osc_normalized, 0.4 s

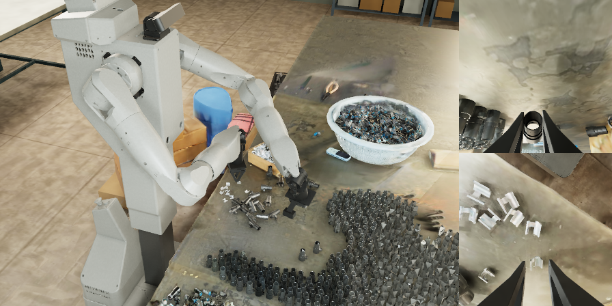R 345 138 33, 0 0 -100, -52 85 0, 25. L 659 46 47, 10 41 -90, -97 25 1, 19. Camera 899 -1446 1310, -29 77 -56, 94 35 0

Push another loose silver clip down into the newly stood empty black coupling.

[0.031, 0.015, -0.088, 0.000, 0.000, 0.000, 0.44, 0.000, 0.000, 0.000, 0.000, 0.000, 0.000, 0.64]
